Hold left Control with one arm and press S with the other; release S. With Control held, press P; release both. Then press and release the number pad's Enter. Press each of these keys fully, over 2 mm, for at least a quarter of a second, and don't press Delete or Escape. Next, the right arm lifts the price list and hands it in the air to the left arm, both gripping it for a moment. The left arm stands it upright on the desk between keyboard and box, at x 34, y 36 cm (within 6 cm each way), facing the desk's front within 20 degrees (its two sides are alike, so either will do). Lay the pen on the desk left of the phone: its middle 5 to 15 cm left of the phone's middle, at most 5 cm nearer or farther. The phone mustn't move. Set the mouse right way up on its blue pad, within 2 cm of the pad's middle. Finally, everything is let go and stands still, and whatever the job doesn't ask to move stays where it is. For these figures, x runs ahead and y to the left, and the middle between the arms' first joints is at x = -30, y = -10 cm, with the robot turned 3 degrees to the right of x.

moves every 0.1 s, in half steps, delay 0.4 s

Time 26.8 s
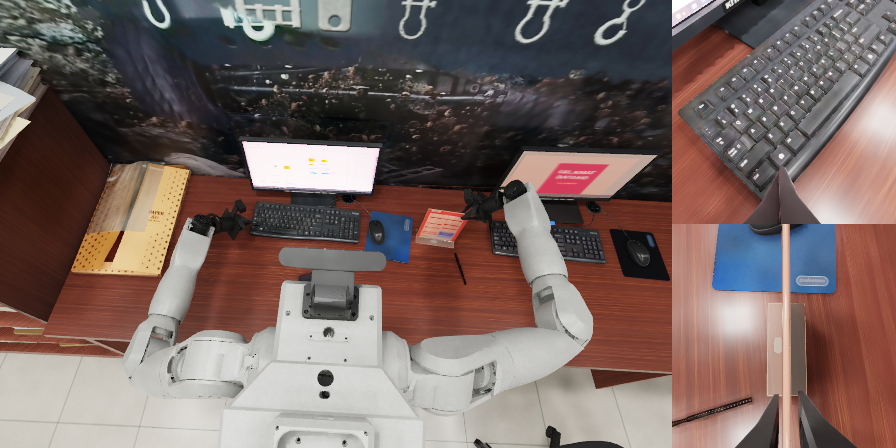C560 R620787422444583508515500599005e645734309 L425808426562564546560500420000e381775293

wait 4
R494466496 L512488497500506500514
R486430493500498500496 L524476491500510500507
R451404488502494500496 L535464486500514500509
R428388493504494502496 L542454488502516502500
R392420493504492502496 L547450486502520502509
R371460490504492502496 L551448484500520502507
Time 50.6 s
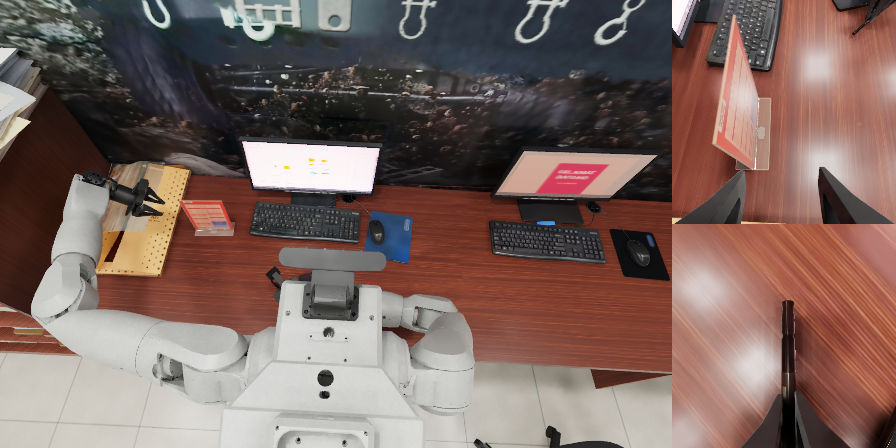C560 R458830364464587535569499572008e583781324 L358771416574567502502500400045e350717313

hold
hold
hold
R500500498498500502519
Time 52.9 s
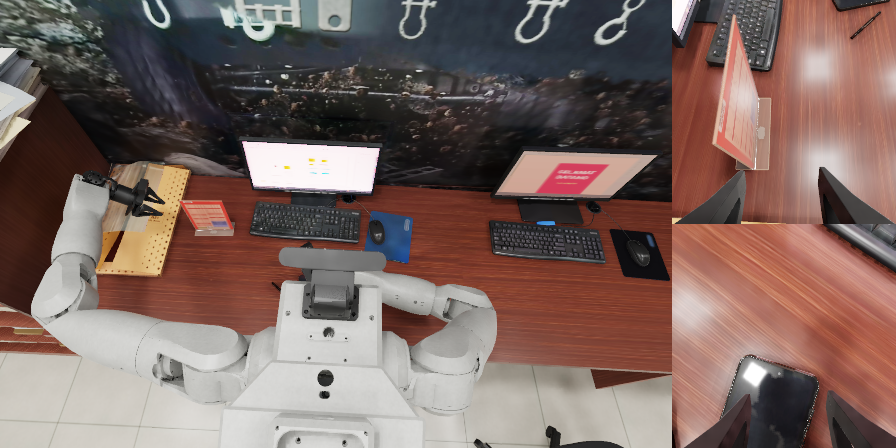C560 R489816384471586542584501555050e607768325 L358771416574567502502500400045e350717313

R617496573502522500508
R620492577504524500513
R618492577504524502509
R613494573502522502512
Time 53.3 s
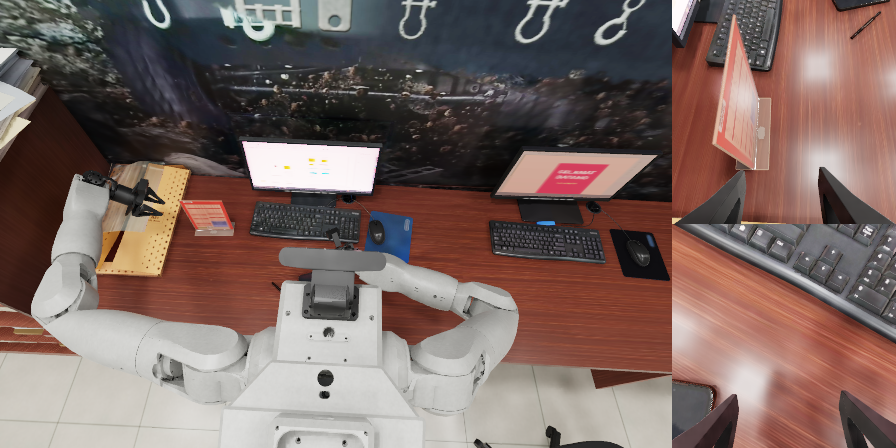C560 R511814398477584549591501541066e619761323 L358771416574567502502500400045e350717313

R613494571502522500508
R593502566504518500509
R573510559504514500505
R544522546500508500500
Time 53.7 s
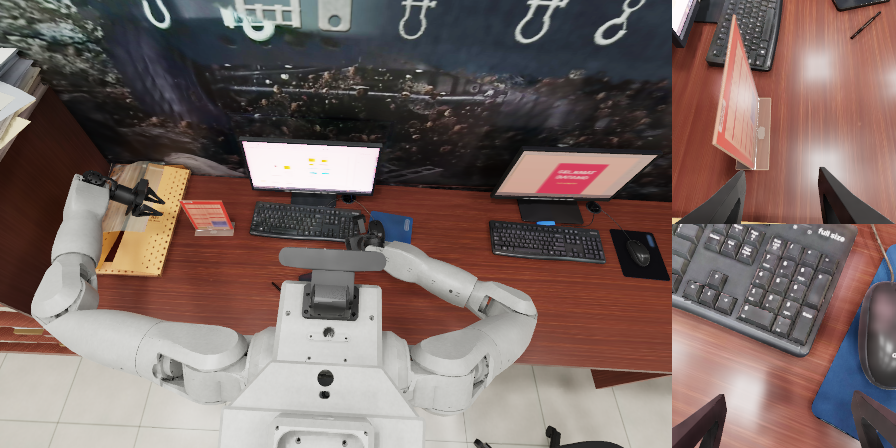C560 R530812411483583553596501528079e627755320 L358771416574567502502500400045e350717313

R522526537
R509520532
R503518524
R501510514e490510500
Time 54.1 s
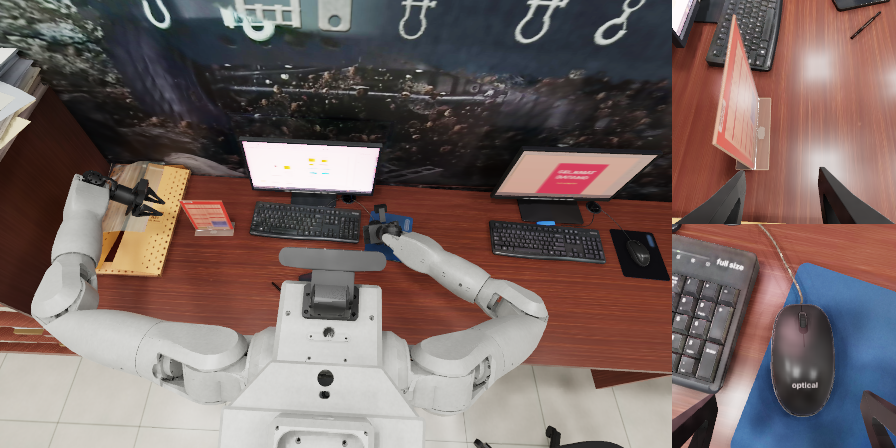C560 R548815423490583555599501516089e630752319 L358771416574567502502500400045e350717313

R498502506e494508498
R496500500
R496502496
R496502498
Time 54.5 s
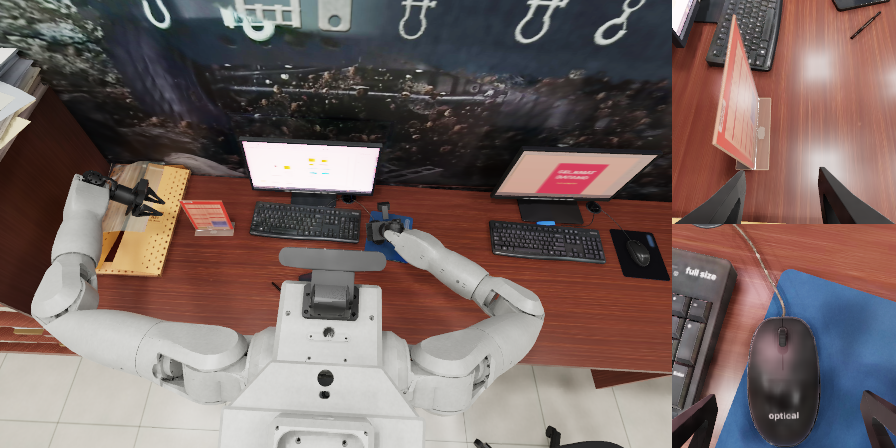C560 R550818428490582556599501516089e629752320 L358771416574567502502500400045e350717313

R496502498
hold
hold
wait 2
R492520508502496500500
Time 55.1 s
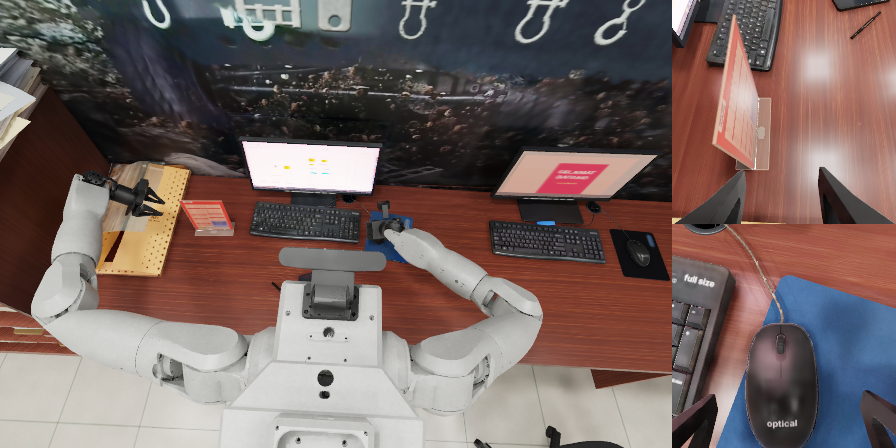C560 R550818428490582556599502516089e628753320 L358771416574567502502500400045e350717313

R487542517502494498500
R491552514
R492546510
R498534508502502500487
R504530506502502500487
R500518500500500500465
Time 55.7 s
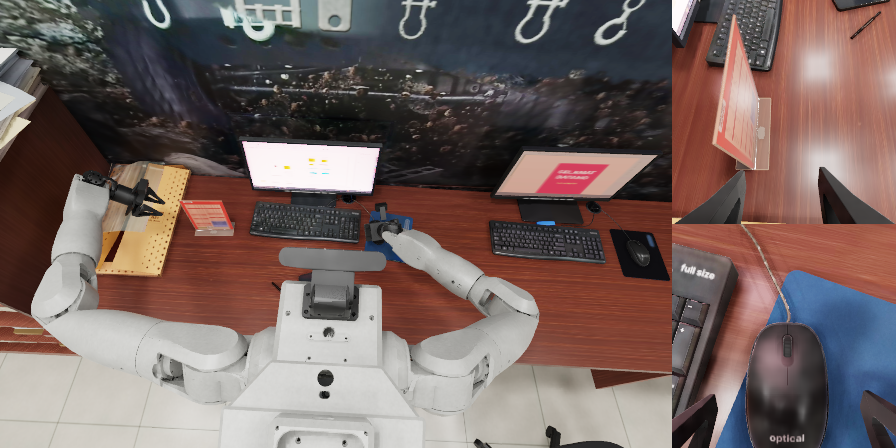C560 R548825429489583555598500519089e626755321 L358771416574567502502500400045e350717313

R500506500500502500473
R500498502500502500486
R502498502500502500487
R502498502500500500487
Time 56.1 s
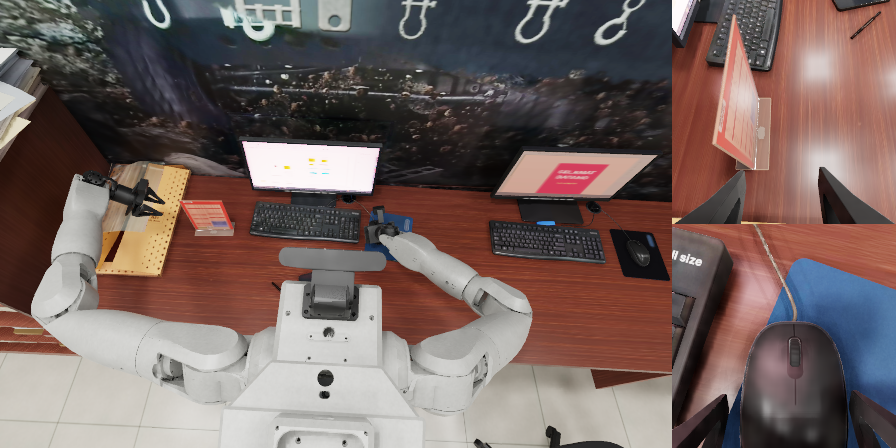C560 R547831430489582556598500519063e623757322 L358771416574567502502500400045e350717313

R502500502500500500487
R504500502e498506494
R504498502
hold
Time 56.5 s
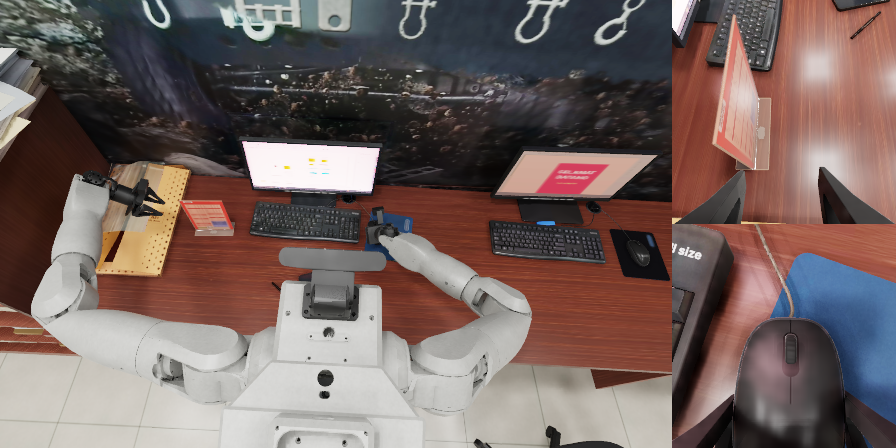C560 R547831430489582556598500519062e623757322 L358771416574567502502500400045e350717313

hold
hold
hold
hold
